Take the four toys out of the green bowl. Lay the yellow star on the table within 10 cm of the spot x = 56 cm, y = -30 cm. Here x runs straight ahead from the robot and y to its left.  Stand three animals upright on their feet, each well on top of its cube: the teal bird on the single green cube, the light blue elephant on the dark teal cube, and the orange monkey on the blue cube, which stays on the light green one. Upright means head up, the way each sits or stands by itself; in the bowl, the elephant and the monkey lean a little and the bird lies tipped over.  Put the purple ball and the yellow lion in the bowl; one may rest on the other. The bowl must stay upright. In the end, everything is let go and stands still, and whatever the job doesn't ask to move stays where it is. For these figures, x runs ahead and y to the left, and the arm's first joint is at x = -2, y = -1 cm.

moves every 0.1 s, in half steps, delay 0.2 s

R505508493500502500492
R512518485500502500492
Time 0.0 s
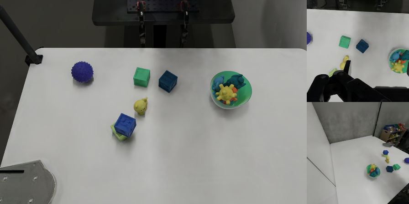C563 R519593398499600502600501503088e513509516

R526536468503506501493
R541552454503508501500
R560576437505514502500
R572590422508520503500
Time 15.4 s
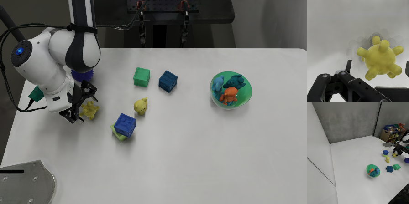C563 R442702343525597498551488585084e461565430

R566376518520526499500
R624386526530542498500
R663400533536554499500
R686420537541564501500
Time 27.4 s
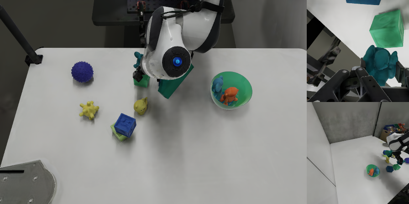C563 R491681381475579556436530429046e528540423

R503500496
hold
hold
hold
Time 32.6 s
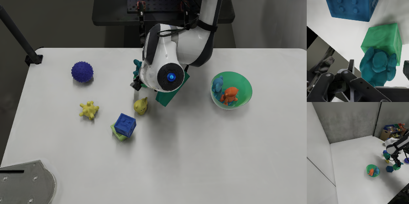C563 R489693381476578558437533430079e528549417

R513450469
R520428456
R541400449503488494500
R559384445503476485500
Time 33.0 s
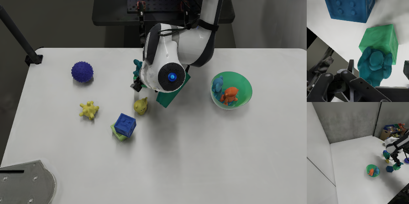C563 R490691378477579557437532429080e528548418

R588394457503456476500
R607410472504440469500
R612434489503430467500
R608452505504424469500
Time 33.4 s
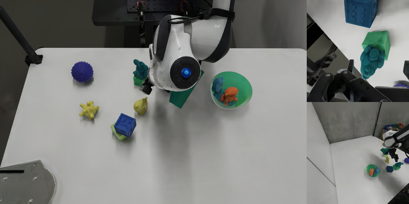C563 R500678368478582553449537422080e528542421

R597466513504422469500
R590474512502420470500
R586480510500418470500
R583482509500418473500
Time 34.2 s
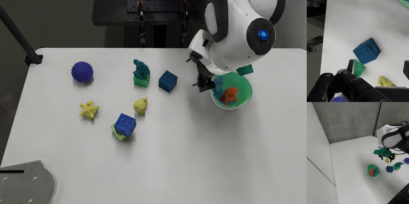C563 R534670363476591535530541414080e532532430

R595500509500418487500
R594506508499424489500
R586516510499436494500
R577526510501446497500
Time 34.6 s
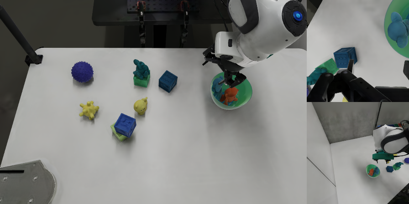C563 R551670362475594524566535433080e535530433

R548536509500462500500
R523546506499474503500
R503538501500484504500
R492528497498490505500
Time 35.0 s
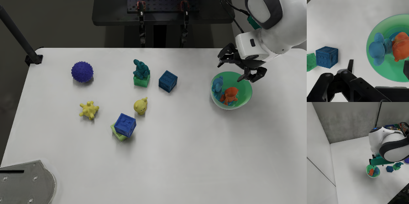C563 R564671364474595518581531450080e538530434

R489516497498494505500
R491510496498494505500
R491508496498494505500
R491508496498494505500
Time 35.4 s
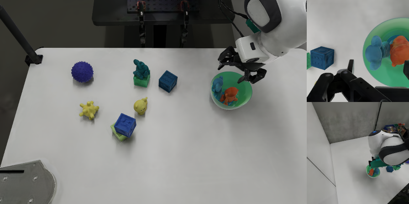C563 R565675364474595517583531454080e540532433

R492508497498496505500
R495506498
R497504499
hold
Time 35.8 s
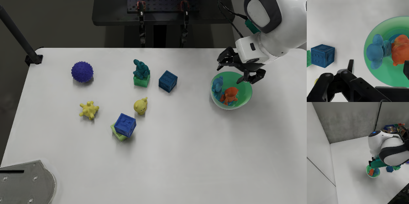C563 R564675364472595516584532455080e540533432

hold
hold
hold
hold
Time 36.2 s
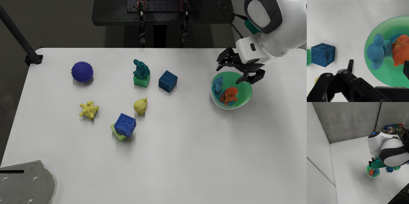C563 R564676364471594516584533456080e541533433

R498504496501502502470
R499510494501502502470
R499514494502502504472
R497518495502502504482
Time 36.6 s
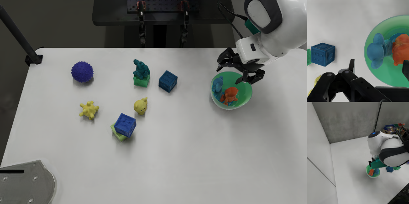C563 R564676364471594515584533456072e541533432

R497520495503504505491
R498516496503504505500
R497516499503504505500
R496516500505502504500
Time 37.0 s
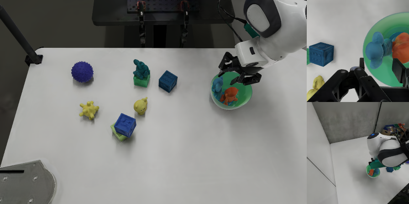C563 R563678363471594516583533456049e541535431

R495514503505502504500
R493514504505502504500
R492514506503502505500
R492512506
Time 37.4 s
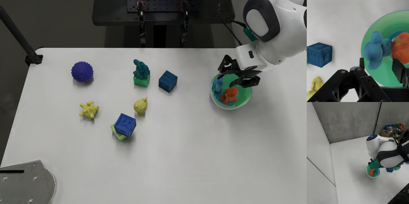C563 R563681362470594516583534455049e542537430

R492512506
R494514505
R496512505
R496514505
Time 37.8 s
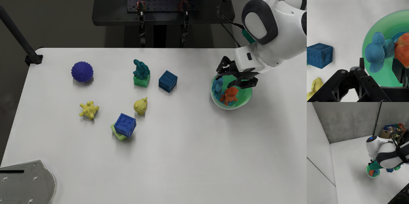C563 R562683363469593517582536456049e543538429

R496516505
R496516502
R496518502
R495518503
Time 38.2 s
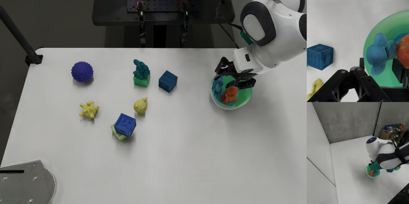C563 R561685363468593518582536456049e543539428

R497516504
R496516505
R496518505
R496516505
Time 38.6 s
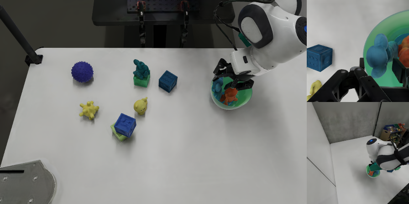C563 R561687364468593518582537456049e543540427

R495514507
R493512513
R494510514
R494506514
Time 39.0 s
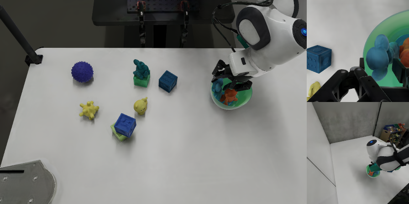C563 R560689364468593518582537456049e543541427

R496504513
R496502513
R496500513
R496500513
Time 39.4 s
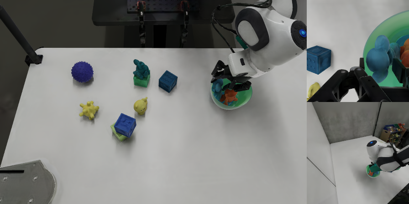C563 R560690364468593518582537456049e543542427

R497500511
R497498508
R498494505
R499492503
R501492502
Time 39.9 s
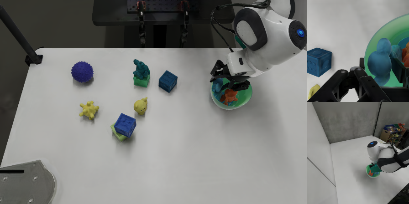C563 R559691365468593518581537455049e543542427

R500492500
R500496500
hold
hold
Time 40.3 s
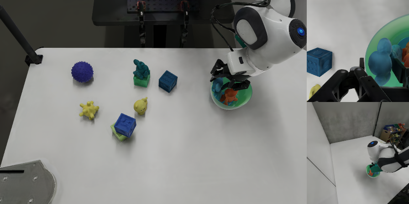C563 R559690365468593518581536455049e543541427

hold
hold
R500500500502500499460
R500500500502500499460
R500500500502500499460
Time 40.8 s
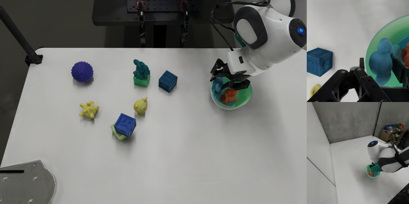C563 R559690366468593518581536455048e543541427

R500500500502500499464
R500500500502500499473
R500500500502500499473
R500500500502500499473
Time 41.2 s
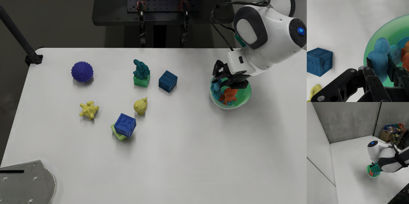C563 R559690366468593518581536455028e543541427

hold
R500490500
R500482500
R500460500
R501442502
R502418504
R502400508
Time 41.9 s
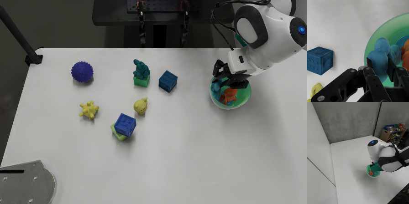C563 R559688365468593517581536454028e543540428

R478390518507504501490
R456388527512510501490
R414402538517518502490
R383418545521524505490
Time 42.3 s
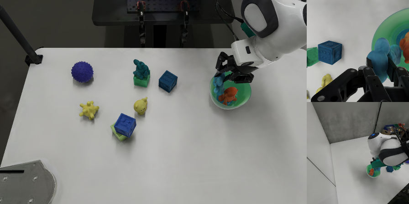C563 R558675364466592518580538454028e540533432

R358444549524526508490
R350462550524528508490
R363484548523524506490
R379498545521522505490
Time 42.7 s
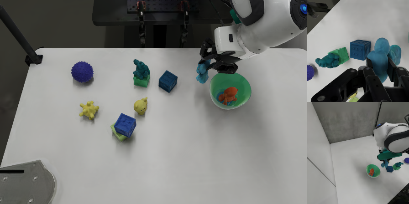C563 R539663368464588530572547449028e533527436

R407516537516516505490
R428528531513512503490
R458536519510508502490
R479542511506504499490
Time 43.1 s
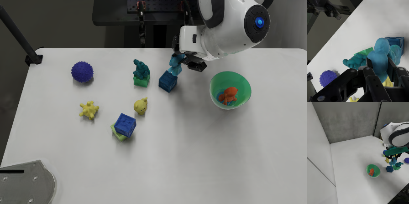C563 R519662374464583542564555446028e528526435

R495532503
R504524498
R507516492
R508512489
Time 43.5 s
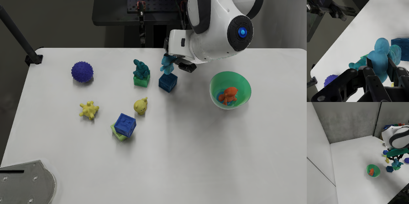C563 R514666377464581546561558446028e527528433

R507510487
R507510487
R508510489
R505508493
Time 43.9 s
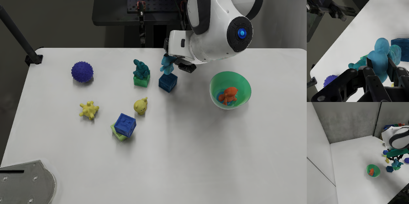C563 R514666377464581546562558446028e527528433

R503506494
R502502495
R502500495
hold
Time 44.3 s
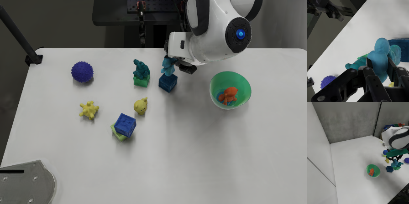C563 R515668376465582546562556446028e527528432

hold
hold
hold
hold
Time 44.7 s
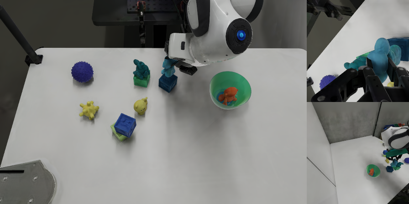C563 R515668375465582545563556446028e527529432

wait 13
R500506500
R497512499499500503490
R497514499
R496520497
R495522496496500505490
R496522493495500503490
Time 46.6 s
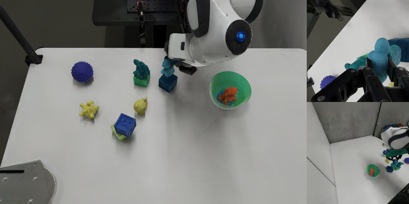C563 R515668376465582546562557446028e527529431

R497524490493500504490
R494526489491500505490
R494526489491500505490
R495528491491500505490
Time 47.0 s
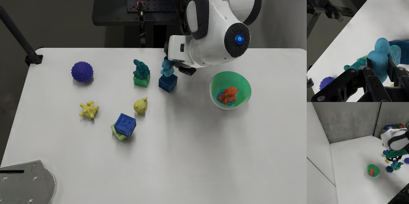C563 R514670377465581547562557447028e528530431

R495528491493500504490
R495526491493500504490
R495526491493500504490
R496528488493500504490
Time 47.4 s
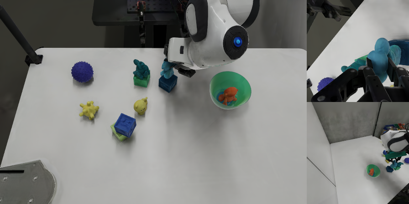C563 R514673377465581546562557447028e528531430

R496526488493500504490
R496526488493500504490
R495526487493500504490
R495526487493500504490
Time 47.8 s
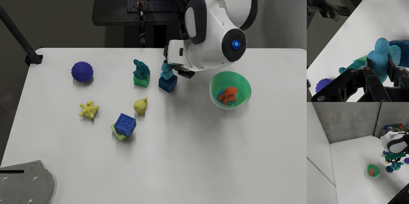C563 R514675377465581546562557447027e528533429

R495526487493500504490
R496524488493500504490
R497524490493500504490
R497524490493500504490
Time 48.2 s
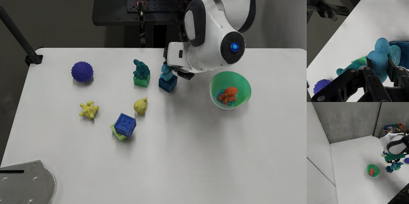C563 R514678378465581546562557447027e529534428

R498524492493500504490
R497520490493500504490
R497518490493500504490
R497518490493500504490
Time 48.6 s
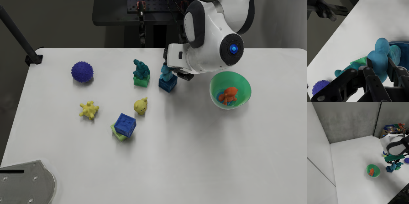C563 R514679378464581546562558447027e529535427

R497518490493500504490
R497518490493500504490
R500500500500500500490
hold
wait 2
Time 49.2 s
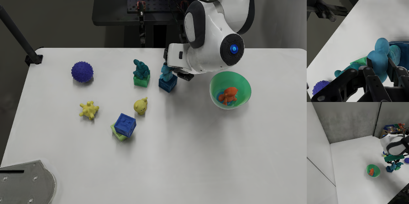C563 R514679378464581546561558446027e529535427

R500500500500500500534
R500500500500500500534
R500500500500500500534
R500498500500500500525
R500498500500500500517
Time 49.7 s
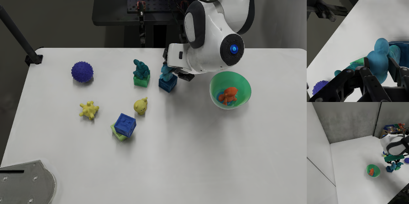C563 R514680378464581546561558446040e529535427

R501498497500500500508
R505486493
R511474486
R520448474497502499500
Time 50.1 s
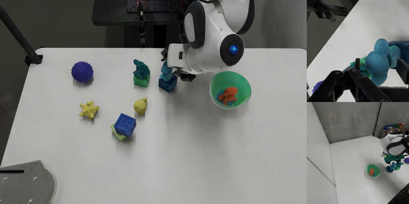C563 R514680378464581546561558446061e529535427

R529424469
R570416461488510495500
R608420460478516491500
R648446464466526486500
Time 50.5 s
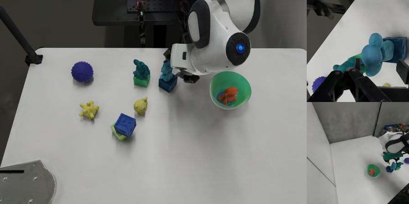C563 R517675373465583544562556445061e529534428

R670470468459534481500
R680500470452538477500
R677520476451542476500
R658536483458540475500
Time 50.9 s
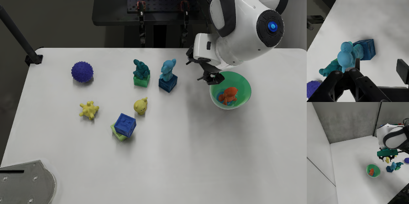C563 R534668365473590534559544432061e531530432

R640544488463538476500
R611552492474530480500
R588558495480524483500
R555558498487518489500
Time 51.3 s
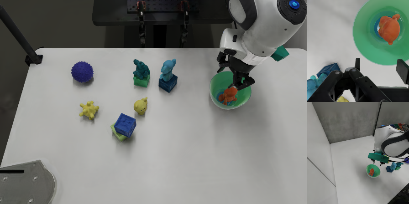C563 R563673358490599513548516414061e536530434

R532554501492514493500
R515536503498510496500
R509518504499506498500
R507504501499506498500
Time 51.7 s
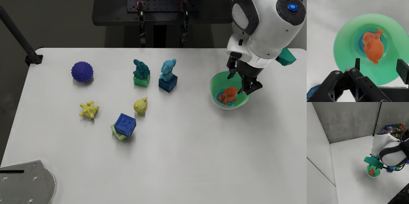C563 R572681357496600506543507410061e540534431

R509498500
R509498500
R507498501
R505500502
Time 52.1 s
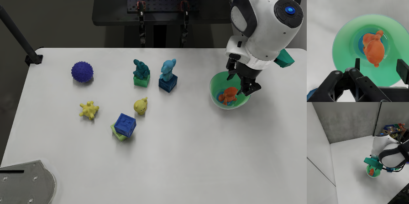C563 R572682357497600506542507410061e540535431

hold
hold
R496500500
R496500500
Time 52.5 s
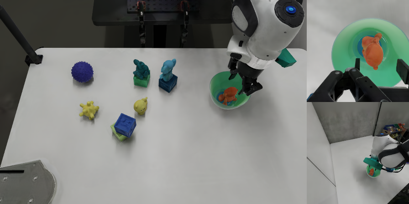C563 R573682358498600506540507409061e541535431

hold
hold
hold
hold
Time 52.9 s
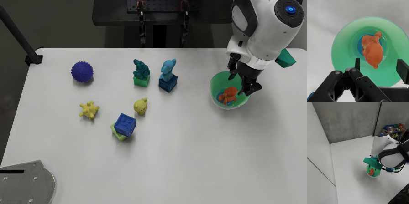C563 R573682357497600506540506409061e541535431

R500506500500498500500
R501510497502496499500
R500514496
R501518493503494501500
R502522490503492501500
R503520487503492501500
R503522487503490501500
R502522490503490501500
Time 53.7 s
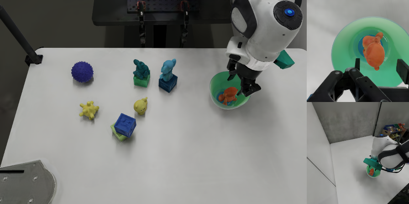C563 R573684358497600507540507409061e541536430

R500520491503490501500
R500520491503490501500
R500520491502492499500
R500518491502492499500
